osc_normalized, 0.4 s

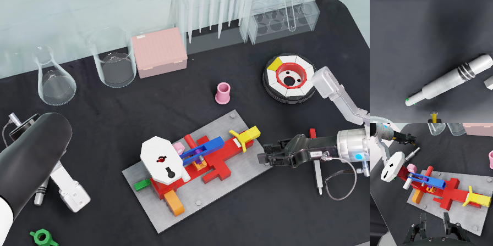R 442 -158 140, 30 81 -49, 62 -56 -55, 30. L 621 313 40, 44 27 -86, -50 86 1, 6. Camera 93 86 1089, 42 -10 -90, -23 -97 0

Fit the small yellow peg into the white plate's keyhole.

[0.000, 0.000, 0.000, 0.000, 0.000, 0.000, 0.18, 0.004, 0.000, 0.123, 0.000, -0.001, 0.000, 1.00]
